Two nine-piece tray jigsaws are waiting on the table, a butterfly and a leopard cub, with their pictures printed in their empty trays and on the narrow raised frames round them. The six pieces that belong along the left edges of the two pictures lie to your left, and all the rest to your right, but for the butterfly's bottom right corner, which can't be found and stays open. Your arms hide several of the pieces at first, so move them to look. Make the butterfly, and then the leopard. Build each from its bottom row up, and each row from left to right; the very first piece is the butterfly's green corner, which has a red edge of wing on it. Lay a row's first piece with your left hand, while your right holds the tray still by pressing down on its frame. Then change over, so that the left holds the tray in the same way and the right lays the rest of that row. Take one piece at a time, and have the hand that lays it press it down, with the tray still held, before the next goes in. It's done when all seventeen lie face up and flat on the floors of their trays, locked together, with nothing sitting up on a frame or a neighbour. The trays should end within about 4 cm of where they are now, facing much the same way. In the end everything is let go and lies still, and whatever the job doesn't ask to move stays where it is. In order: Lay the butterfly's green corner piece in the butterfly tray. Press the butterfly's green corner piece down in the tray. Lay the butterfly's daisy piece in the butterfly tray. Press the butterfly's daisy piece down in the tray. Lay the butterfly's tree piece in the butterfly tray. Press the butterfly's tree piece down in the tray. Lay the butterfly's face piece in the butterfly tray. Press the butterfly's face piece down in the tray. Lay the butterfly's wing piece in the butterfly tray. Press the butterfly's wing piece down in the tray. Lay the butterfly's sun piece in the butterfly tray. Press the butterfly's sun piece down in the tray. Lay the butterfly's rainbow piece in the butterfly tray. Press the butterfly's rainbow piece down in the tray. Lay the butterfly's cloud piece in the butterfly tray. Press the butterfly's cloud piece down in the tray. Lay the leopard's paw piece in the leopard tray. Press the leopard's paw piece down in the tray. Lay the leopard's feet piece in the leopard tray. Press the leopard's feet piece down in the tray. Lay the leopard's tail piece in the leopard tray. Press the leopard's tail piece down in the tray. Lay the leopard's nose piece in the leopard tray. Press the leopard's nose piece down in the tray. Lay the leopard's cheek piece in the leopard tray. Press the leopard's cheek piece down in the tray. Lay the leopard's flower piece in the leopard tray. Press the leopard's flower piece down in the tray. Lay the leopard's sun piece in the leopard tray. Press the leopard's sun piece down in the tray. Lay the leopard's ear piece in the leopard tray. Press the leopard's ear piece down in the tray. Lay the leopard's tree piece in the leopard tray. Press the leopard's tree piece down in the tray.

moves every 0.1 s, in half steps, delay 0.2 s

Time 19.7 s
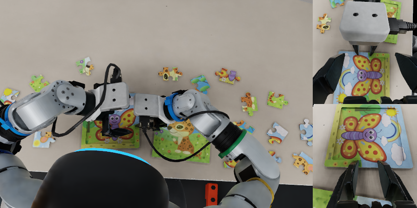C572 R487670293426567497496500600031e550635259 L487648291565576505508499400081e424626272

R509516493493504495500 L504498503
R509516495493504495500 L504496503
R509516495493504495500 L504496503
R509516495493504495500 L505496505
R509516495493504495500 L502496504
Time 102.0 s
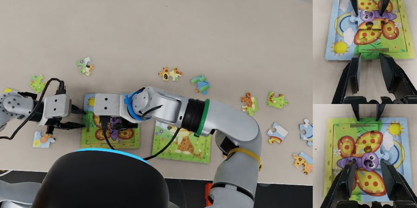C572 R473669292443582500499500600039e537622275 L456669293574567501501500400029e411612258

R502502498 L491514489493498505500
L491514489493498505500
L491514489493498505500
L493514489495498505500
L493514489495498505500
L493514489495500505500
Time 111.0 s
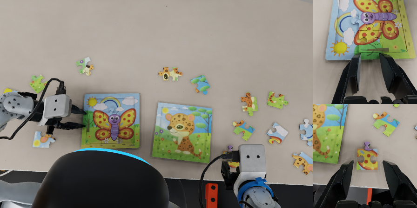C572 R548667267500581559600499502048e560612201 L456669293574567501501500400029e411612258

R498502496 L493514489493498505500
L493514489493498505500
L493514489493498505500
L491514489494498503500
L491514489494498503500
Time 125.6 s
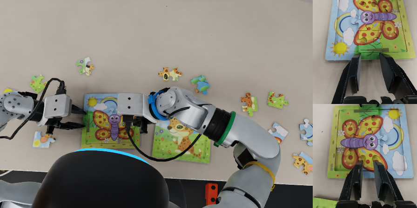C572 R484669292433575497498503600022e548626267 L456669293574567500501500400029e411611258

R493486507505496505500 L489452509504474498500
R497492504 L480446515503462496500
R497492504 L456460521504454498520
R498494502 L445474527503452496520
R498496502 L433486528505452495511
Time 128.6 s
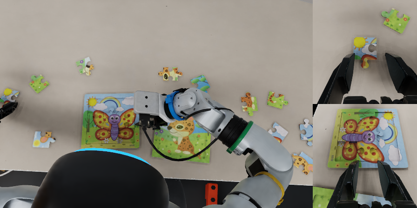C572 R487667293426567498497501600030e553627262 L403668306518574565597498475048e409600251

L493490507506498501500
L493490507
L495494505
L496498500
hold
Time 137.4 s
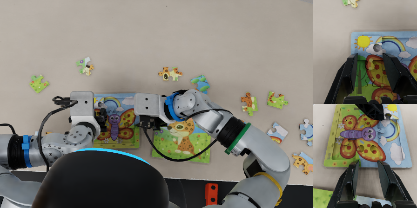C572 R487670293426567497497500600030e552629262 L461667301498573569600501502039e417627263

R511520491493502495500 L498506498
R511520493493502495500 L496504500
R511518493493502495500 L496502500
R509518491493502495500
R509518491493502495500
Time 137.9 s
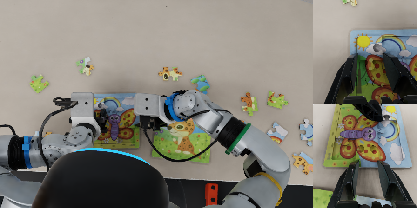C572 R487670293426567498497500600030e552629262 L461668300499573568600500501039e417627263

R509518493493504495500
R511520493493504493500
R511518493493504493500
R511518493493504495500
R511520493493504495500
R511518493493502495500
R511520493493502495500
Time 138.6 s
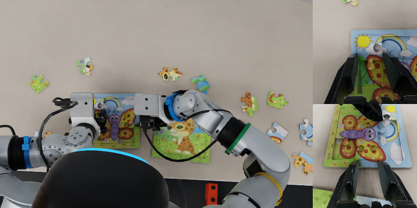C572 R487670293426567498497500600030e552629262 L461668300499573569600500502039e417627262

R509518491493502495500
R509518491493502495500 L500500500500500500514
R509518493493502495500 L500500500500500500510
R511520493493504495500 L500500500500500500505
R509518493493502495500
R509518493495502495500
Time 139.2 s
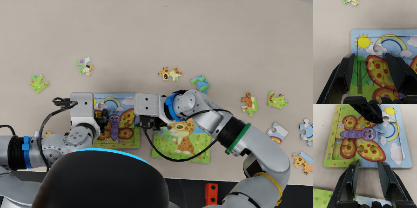C572 R487670293425567497497500600030e552629262 L461668300498573569600501502050e417627263

R511520493493504493500
R509518491495502495500 L500492500
R511520493493504495500 L500482500
R511518493493504495500 L503486510500500500460
R511520493493504493500 L504494520500500498460
R511518493493502495500 L502506520498500500472
R511520493493502495500 L502510514498500500492
R511518493493504495500 L503512508
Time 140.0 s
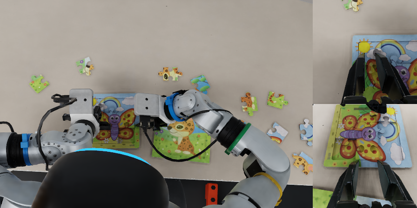C572 R487670293425567497497500600030e552629262 L461667302498572569600501502012e417626263

R509518491495504495500 L504512503
R509518493495504493500 L502514498
R511520493493502493500 L501514494498502500500
R511520493493502495500 L501512494
R511518493493502495500 L501516488492500501500
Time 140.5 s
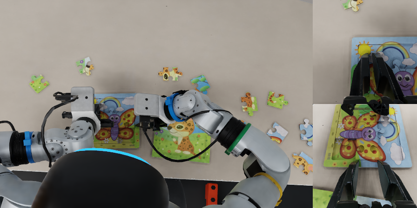C572 R487670293426567498497500600030e552629262 L461669304498572569600501502006e418627264

R509518493495502495500 L498520484490500501500
R509518493493502495500 L498522482488500503500
R511518493493504495500 L498524480488502503500
R511518493493502495500 L498522482488502503500
R509518493495502495500 L500522482488502503500
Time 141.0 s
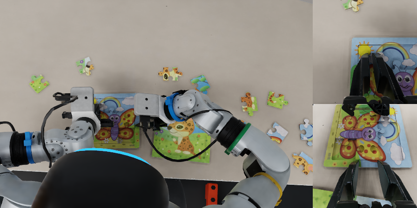C572 R487670293426567497497500600030e552629262 L461669304498572570600500503006e418627264

R511520493493504495500 L500522482488502503500
R509518493495502495500 L500520480490502503500
R511518493493504495500 L500520480490502503500
R511520493493504493500 L500520482490502503500
R511518493493504495500 L498522482488502503500
R511520493493504495500 L498522482488502503500
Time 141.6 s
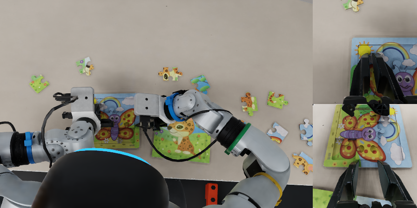C572 R487670293425567497497500600030e552629262 L461669304497572570600501503006e418627264

R511518493493502495500 L500520482488502501500
R511518493493502495500 L500520482488502501500
R511518493495502495500 L500520482488502501500
R509518493495502495500 L498522482488502503500
R511518493495504493500 L498522482488502503500
R511520493493504493500 L498520486490502503500
R511520493493504493500 L499516492490502501500
R511518493493502495500 L499516492490502501500
R511518493493502495500 L499516494492502501500
R511518493493502495500 L498512498494502503500
R511518493493502495500 L498512500
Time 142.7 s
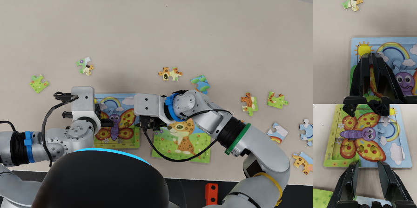C572 R487670293426567498497500600030e552629262 L461669304498572569600500503006e418627264

R509518493493502495500 L498512500
R509518493493502495500 L498512498494500501500
R511518491493504495500 L497512494494500501500
R511518493495504495500 L497510494
R511518493495504493500 L497512492494500501500
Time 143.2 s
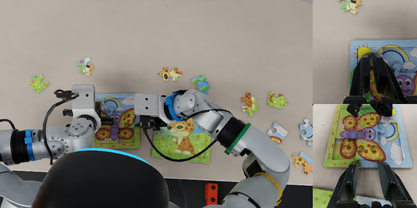C572 R487670293425567497496500600030e552629262 L461669306498572569600501502006e418627264

R511518493493504493500 L497512492494500501500
R511520493493502493500 L497512492494500503500
R511518493493502495500 L497512492494500503500
R511518493493502495500 L497512492494500503500
R509518493493502495500 L497510492494500503500
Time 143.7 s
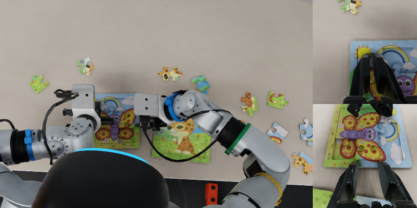C572 R487670293426567498497500600030e552629262 L461669306499572569600500501006e418626264

R511518493493502495500 L497512492494500503500
R511518493493502495500 L497512492494500503500
R509518493495502495500 L497512492494500503500
R509518493495502495500 L497512492494500503500
R511518493495504495500 L496500499496500500500
R511520493493504495500 L496490502498500500500
R511520493493504495500 L496478500498504500500
R511520493493504493500 L500468500500510500500
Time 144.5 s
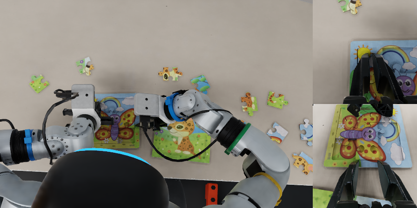C572 R487670293426567497497500600030e552629262 L461669306499572569600501501006e417625264

R502502498498502496500 L504456498502526498500
R492486503500500500500 L505452493501540496500
R494474503500504502500 L503466488500546498523
R498464502500510502500 L508482483500550496523
R520454500500524502500 L510496483499550494513
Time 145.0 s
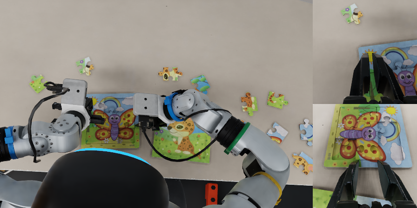C572 R487670293427568497497501600030e553629262 L458662306507572569599503487011e413616262

R542454497502536498500 L504496485501550496500
R564468494502538498519 L505496489504546498500
R567478490500532500519 L499496492504540500500
R568486494502528500511 L499498492502534498500
R568486498502528500500 L495500493502532500500
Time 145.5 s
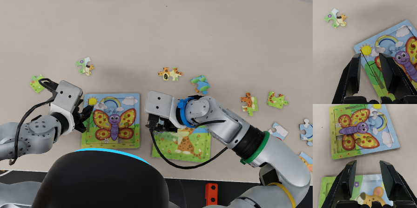C572 R497664292430571512519502598043e559625255 L458661302533571562588500453028e410604256

R570486497504528500500 L497500494502532498500
R568486498504528501500 L495500495502530500500
R568486500504528501500 L493498495502530500500
R571484501504530501500 L491498493502530500500
R571486501504528500500 L491500493502530500500
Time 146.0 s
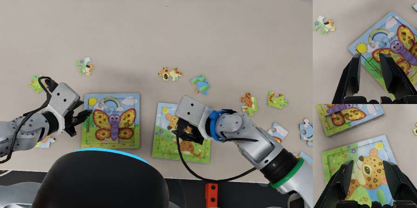C572 R514664290437573526541502591048e567618242 L458661299548571552574499432028e410599253

R573486503504530500500 L491500495502530500500
R575486505504530500500 L491500495502530500500
R575486505504530500500 L491500495502528500500
R577486507504530500500 L491500495502530500500
R579488506504532500500 L491498495502532498500
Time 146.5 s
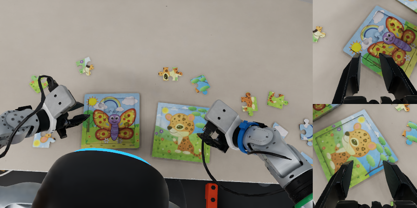C572 R531664287447576538560502580048e569609232 L458661297560569539555499417028e410598253

R579488506504532500500 L491498495502530498500
R579488506504532500500 L491498495502530498500
R583488506504532500500 L493498495502530498500
R583492504504532498500 L494498497502528498500
R587494499500534498500 L494506499504530500500
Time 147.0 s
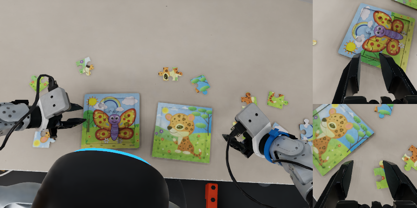C572 R547663286457577547576502565048e567599229 L457661294569568523534498406028e410600253

R588496497500534498500 L494514501504530500500
R590498495498534496500 L494518503504530498500
R592498493498534496500 L493516505504522500500
R596498492498534496500 L493514507504518500500
R594498491498532496500 L495512507502514500500
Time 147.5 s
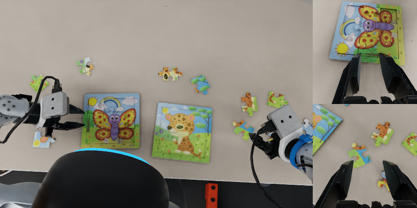C572 R564663286470578555589502546048e566596229 L456664292574567506510498401028e410605255

R596498490496534497500 L497506508502508498500
R595498488494534497500 L497500508
R590496491496532497500 L497496508
R566494494497522494500 L499496508
R556502493497520494500 L499496508
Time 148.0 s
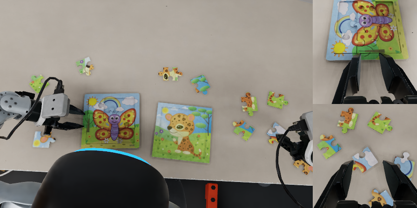C572 R582663284483580558597503524048e567599228 L455666292574567500501499400028e410609257

R550506494497522494500 L501496508
R550510494497522494500 L501496506
R545506492497520494500 L501496506
R539506493497516494500 L500498504
R534502494497512494500 L502498504
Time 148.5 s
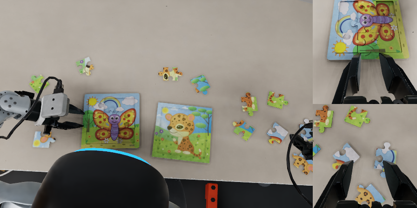C572 R590665284491581558599504510048e568604228 L455666292574567500501499400028e410609257

R530502496497512494500 L502498502
R528504495497514494500
R527506493498514496500
R528506495498514496500
R524502495500510496500
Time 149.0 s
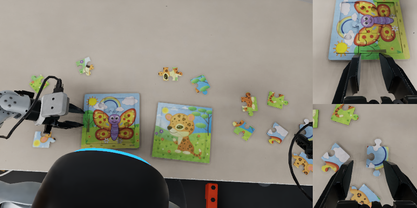C572 R594668284496582557600503502048e569607229 L455666292574567501502499400028e410609257

R519500492499508494500
R515498492499504494500
R512494499
R512490501
R512492499
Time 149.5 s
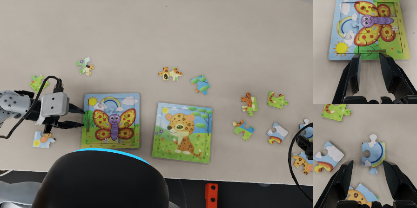C572 R596669283499583556600503498048e569608229 L455666293574567501502499400028e410609257

R512494499
R508496499
R506498499
hold
hold
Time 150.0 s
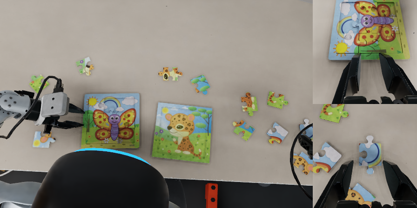C572 R597669283501582557600501497048e569608229 L455666293574567501502499400028e410609257

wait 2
R500498502
R502498504 L500500500
R504500501 L502508500
R502502500 L502516500
R500514498 L500518500
R500522498 L498520496
R497530494496498502500 L495518493497502504500
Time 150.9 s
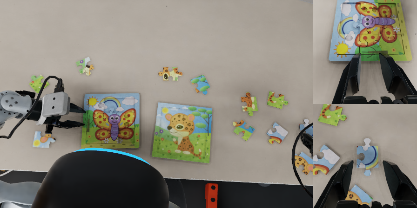C572 R598668284502582558600500497048e569608229 L456667293575566502503500400028e410610257

R497530488494498503500 L493518489495502507500
R497522488 L490518487495500507500
R499514490 L492518487495500507500
R497514490496500500486 L492518487495500505500
R497514490494500501486 L491518489493500507500
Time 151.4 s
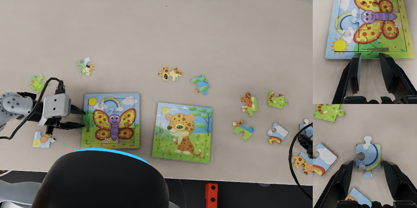C572 R598671284501582558600501497048e569611230 L455669293574567501503499400029e411611258

R493512491494500503492 L491516489493500507500
R491512491495500505500 L493516489493500505500
R491512493 L493516489495500505500
R493512493 L493516489495500505500
R496502497498500502506 L493516489495500505500
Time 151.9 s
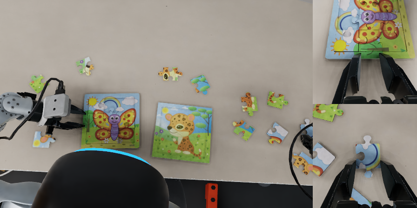C572 R599671284502582557600500497039e569611230 L455669293574567501502499400029e411611258

R496494499 L493516489495500505500
R498488500500500500500 L493516489495500505500
R500484502 L493514489493500505500
R503480506 L493514489493500505500
R503474508 L493514489493500505500
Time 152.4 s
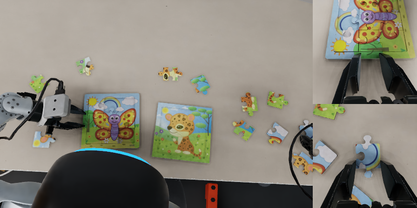C572 R598671283501583556600501498039e569610230 L455669293575567501502500400029e411611258

R505468509506500497500 L493516489495500505500
R508472513508500497500 L493514489495500505500
R506478515508500497500 L493514489495500505500
R506482515508500497500 L493514489493500505500
R508482513508500497500 L493514489493500505500
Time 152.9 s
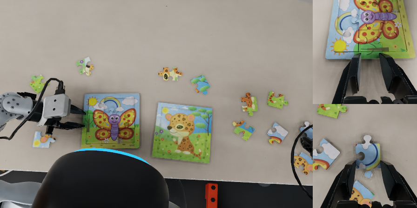C572 R597669282500584554600502497039e569608229 L455669293575567501502500400029e411611258

R508482513508500497500 L493516489493500505500
R508482513505500495500 L493516489495500505500
R507486509 L493514489495500505500
R505490507 L493514489495498507500
R502496504 L493516489493500507500
L493516489493500507500
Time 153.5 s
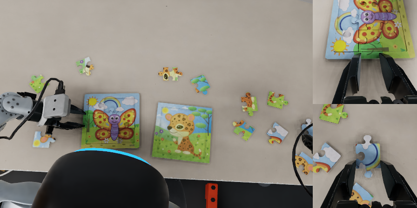C572 R598668283500583556600501498039e569608229 L455669293575567501502500400029e411611258

L491516489493500507500
L493514489495500505500
L493514489495498505500
R476486503500488500500 L495514489495500505500
R453474508500478500500 L493516489495500505500
R425474515502470502500 L493516489493500505500
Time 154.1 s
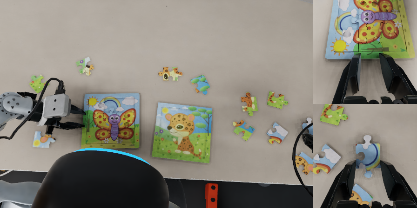C572 R598667283501583556600500498039e569607229 L455669293574567501502500400029e411611258

R408484523505470505500 L493514489493500505500
R404490522505470505500 L493514489495498505500
R426494519505478505500 L493514489495498505500
R427498515502478504500 L495514489495500505500
R423502513502476504500 L493516489493500505500
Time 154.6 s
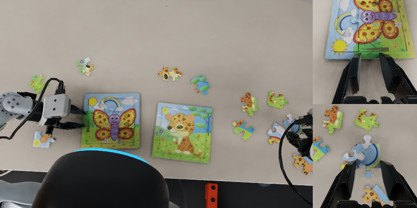C572 R584663285490583555598500518039e567599229 L455669293574567501502500400029e411611258

R411502513500472502500 L493516489493500505500
R433502510500480502500 L493514489493500505500
R433502508498478502500 L493514489493498505500
R427500511500476502500 L493514489493498505500
R413502513500472502500 L493514489495498505500
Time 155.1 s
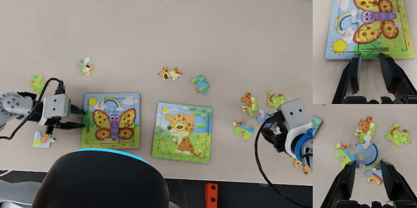C572 R568662288480582553594501534039e567596229 L455669293575567501502500400029e411611258

R433502508500478500500 L493514489495498505500
R434504506498478500500 L493516489493498505500
R428502507498474498500 L493516489493498507500
R412504509498470500500 L493516489493498507500
R438506502498478498500 L493514489493500505500
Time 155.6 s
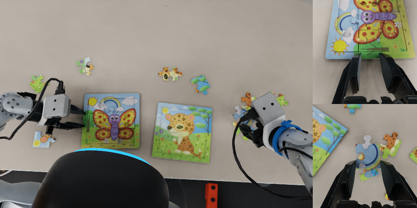C572 R554662291471581550587501550039e568601229 L455669293575567501502500400029e411611258

R437510498496478499500 L491516489493500505500
R430510501496476499500 L493516489493500505500
R412508505496470500500 L493514489495498505500
R437512496494478499500 L493514489495498505500
R437512496494478497500 L495514489493500505500
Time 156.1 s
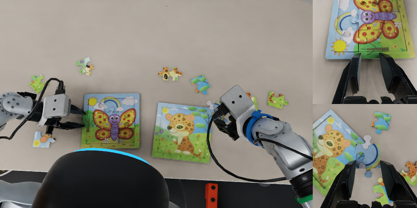C572 R537661294462581545576500565039e569611234 L455669293574567501502500400029e411611258

R430508501496476499500 L493516489493500505500
R412506505498470500500 L493516489493500505500
R437510498496478499500 L493514489495498505500
R435508498498476498500 L493514489495498505500
R430506503498474498500 L493514489493498505500
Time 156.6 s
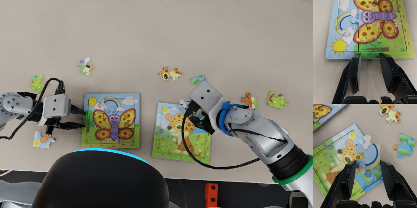C572 R522661296455581537564501577039e566618245 L455669293574567501501500400029e411611258

R412504507500470498500 L493514489493500505500
R438506504498478498500 L493516489493500505500
R438508502498478498500 L493514489493498505500
R432504506500476498500 L493514489493498505500
R412502507500468500500 L495514489493498505500
